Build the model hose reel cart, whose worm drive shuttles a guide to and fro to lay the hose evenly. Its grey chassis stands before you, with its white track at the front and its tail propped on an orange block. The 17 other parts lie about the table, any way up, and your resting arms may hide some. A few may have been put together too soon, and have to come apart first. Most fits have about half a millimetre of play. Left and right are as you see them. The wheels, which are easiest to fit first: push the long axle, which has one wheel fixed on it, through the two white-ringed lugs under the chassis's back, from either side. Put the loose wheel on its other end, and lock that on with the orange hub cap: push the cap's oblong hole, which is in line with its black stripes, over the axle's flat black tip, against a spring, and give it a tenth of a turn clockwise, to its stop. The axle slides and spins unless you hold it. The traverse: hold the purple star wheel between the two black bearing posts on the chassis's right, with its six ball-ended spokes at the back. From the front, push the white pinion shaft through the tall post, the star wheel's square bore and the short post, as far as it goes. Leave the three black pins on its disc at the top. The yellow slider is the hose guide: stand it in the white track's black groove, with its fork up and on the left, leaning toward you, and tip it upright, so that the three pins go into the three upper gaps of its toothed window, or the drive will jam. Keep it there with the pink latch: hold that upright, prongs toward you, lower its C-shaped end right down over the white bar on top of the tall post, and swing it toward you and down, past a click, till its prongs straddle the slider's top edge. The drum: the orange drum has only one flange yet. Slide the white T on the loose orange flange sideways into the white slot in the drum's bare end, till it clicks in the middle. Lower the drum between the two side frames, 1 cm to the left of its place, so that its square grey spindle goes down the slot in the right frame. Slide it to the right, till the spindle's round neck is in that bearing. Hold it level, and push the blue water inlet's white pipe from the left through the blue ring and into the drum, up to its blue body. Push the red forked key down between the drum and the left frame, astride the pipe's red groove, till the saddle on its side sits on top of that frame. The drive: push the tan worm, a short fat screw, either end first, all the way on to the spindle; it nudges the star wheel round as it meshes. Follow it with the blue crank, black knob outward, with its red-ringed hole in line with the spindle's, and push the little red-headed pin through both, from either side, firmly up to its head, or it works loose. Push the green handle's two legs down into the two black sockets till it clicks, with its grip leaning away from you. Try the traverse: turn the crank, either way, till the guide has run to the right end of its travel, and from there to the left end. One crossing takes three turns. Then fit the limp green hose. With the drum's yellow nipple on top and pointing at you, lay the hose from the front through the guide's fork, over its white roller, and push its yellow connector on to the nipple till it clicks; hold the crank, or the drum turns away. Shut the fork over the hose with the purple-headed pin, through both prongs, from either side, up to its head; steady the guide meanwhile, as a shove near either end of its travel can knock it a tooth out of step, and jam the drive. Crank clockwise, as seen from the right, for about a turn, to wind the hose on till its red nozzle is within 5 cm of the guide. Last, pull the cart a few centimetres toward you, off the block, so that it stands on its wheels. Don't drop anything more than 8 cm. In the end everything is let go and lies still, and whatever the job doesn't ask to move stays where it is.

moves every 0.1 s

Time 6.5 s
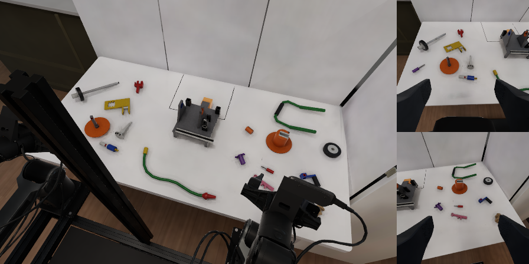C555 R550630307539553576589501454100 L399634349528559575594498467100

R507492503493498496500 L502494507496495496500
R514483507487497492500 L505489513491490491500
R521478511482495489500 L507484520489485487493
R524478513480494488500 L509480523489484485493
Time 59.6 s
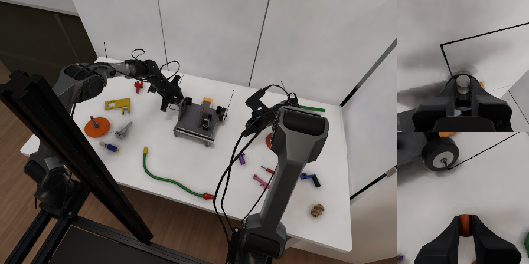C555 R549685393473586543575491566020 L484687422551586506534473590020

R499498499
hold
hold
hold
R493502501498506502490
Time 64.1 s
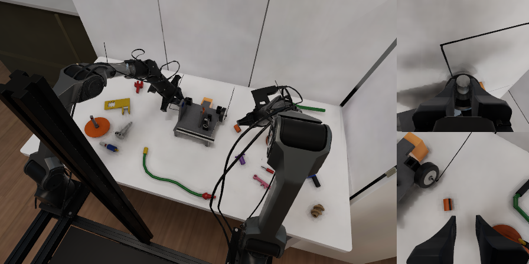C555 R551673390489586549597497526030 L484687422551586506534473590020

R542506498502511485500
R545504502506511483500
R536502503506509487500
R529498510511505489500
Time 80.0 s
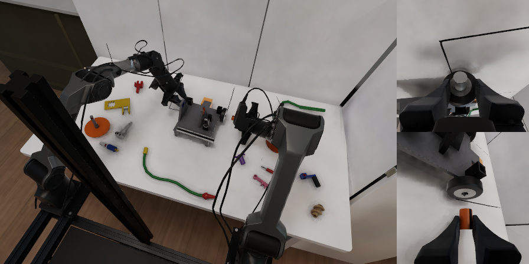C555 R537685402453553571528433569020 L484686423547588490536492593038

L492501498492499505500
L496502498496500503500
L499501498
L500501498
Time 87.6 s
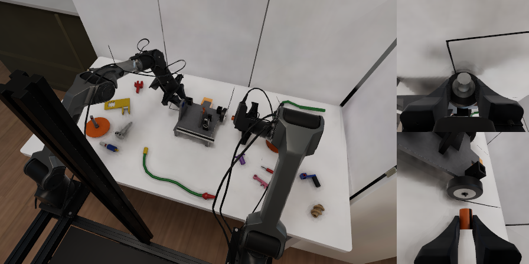C555 R537685402453553571528433569020 L484686422543589486536497593037

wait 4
L497499502
L494498504
L495499503506499497500
L498500502513500494500
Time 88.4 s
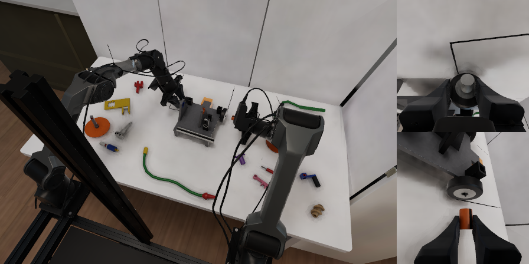C555 R537685402453553571528433569020 L482687421543589487537496593038

L500500505519499492500
L503498508522499490500
L504497508523499490500
L504497507523500490500
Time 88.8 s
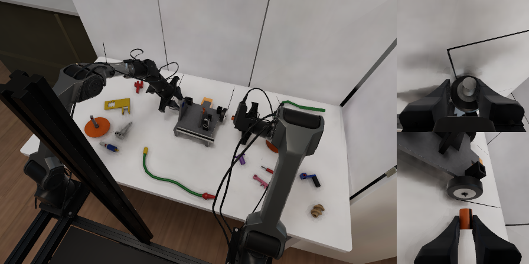C555 R537685402453553571528433569020 L482688421552586505535474590038

L504497507523500491500
L503497507523499491500
L502496506517499494500
L501495506510499497500
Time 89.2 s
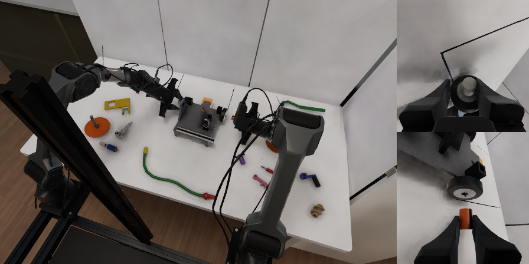C555 R537685402453553571528433569020 L483688422559578520532454583038

L504495504505499499500
L505496502
L504497502502499500462
L503497502502499500462
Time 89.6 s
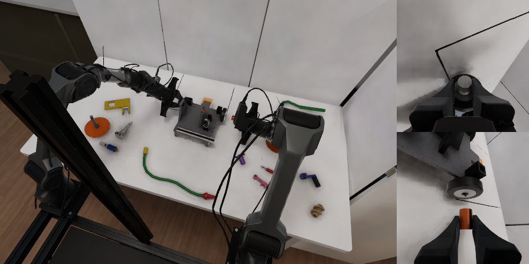C555 R537685402453553571528433569020 L484687422559577524531451581022

L501499501501499500477
L500501500500500501481
L501500500500500501481
L501500500500500500481
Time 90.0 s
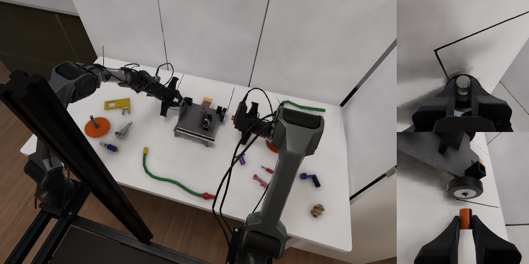C555 R537685402453553571528433569020 L484687423559577524531451581020

hold
hold
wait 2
L500500500495500502490
L498500501489500505490
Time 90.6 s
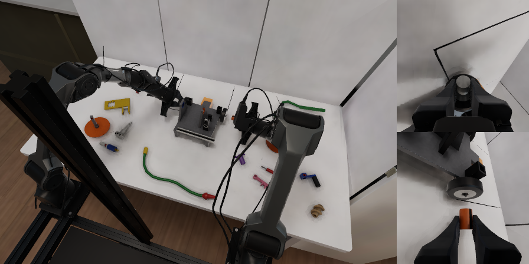C555 R537685402453553571528433569020 L484687422558578522532453582020

L498499501484499506490
L496498501483499508490
L494498502482499508490
L494498501482499508490
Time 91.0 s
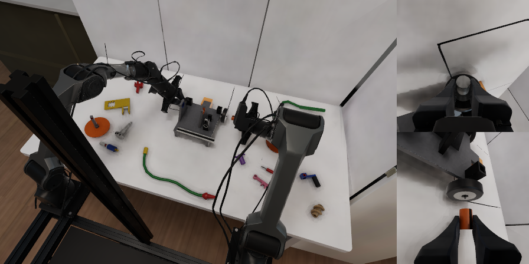C555 R537685402453553571528433569020 L485687422552585506535472589020

L495497501482499507490
L495497501483499507490
L495497502488498505490
L495497502494498503490
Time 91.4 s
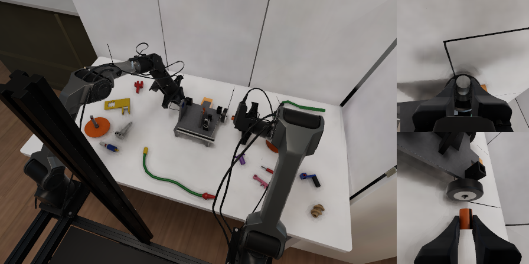C555 R537685402453553571528433569020 L485687422546588492536489593020

L495497502
L496497503
L496497503499499501520
L496497504500499501520
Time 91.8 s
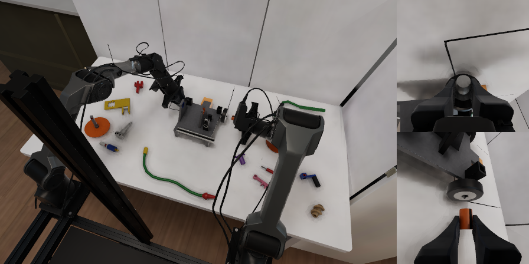C555 R537685402453553571528433569020 L485687422546588491536490593022

L496497503500499500516
L496499503
L497500502
hold
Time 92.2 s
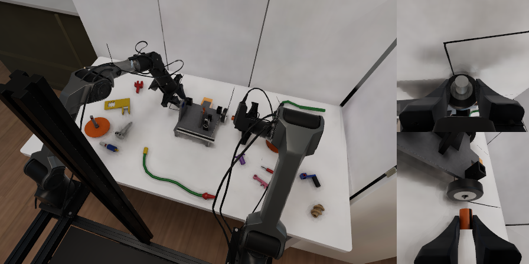C555 R537685402453553571528433569020 L484687423546588492535491593038

hold
L498499500
L496498501
L497499501507501497500
L500501500513501495500
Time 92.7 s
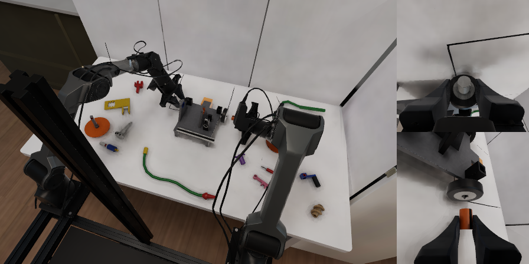C555 R537685402453553571528433569020 L482686422546589492535491593038

L502502502519501492500
L505501505522500491500
L507499504522500491500
L507499504522500491500
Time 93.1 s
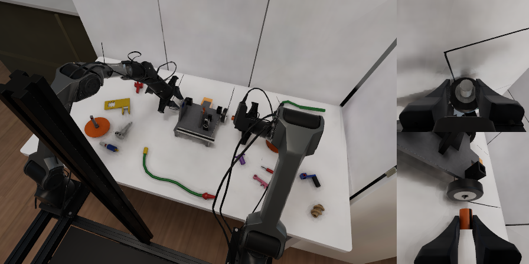C555 R537685402453553571528433569020 L481687422554584511534467588038

L506498504522500491500
L505499504523500491500
L504499504516499494500
L503498504510499497500
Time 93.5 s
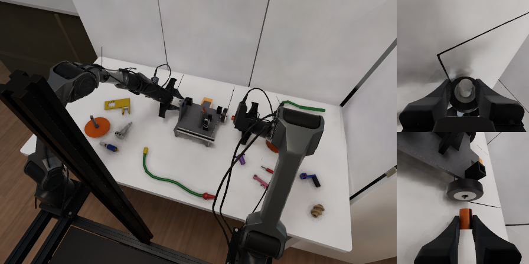C555 R537685402453553571528433569020 L482687423561575527530447579038

L505498502504499499500
L506500499
L506501498501500501462
L504501498501500501462
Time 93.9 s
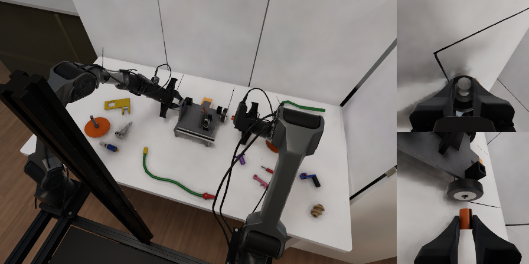C555 R537685402453553571528433569020 L483687423561574528530445578024

L503501500501499501477
L502502499501500501481
L502502499501499501481
L502502499501499501481
L502502500
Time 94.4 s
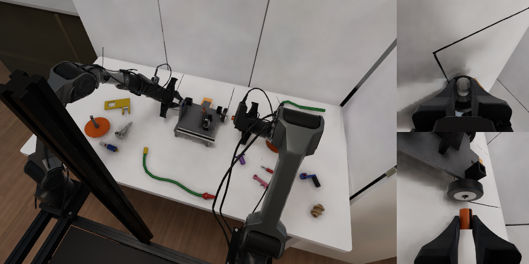C555 R537685402453553571528433569020 L483687423561574529530445578020

L502501499
L502501499
L501501499
L500501499493500502490
